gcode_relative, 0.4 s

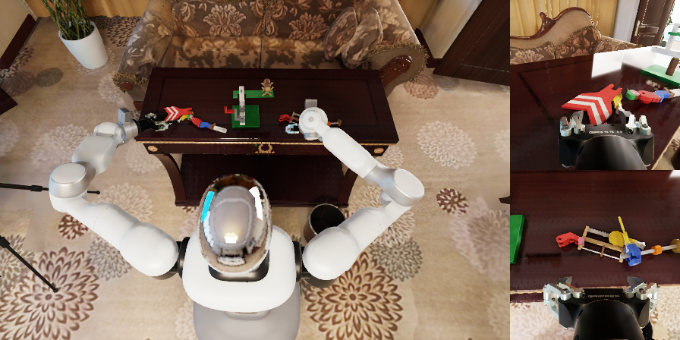R 618 -222 34, 50 -1 -87, -1 -100 0, 103. L 693 377 11, 66 -61 -43, -63 -77 12, 68. Camera -162 -37 1054, 49 1 -87, 3 -100 1

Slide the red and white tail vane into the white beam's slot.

T2 G91 G1 X0.3 Y-0.7 Z-0.9 A-0.2 B-0.2 C0.3 S27.1
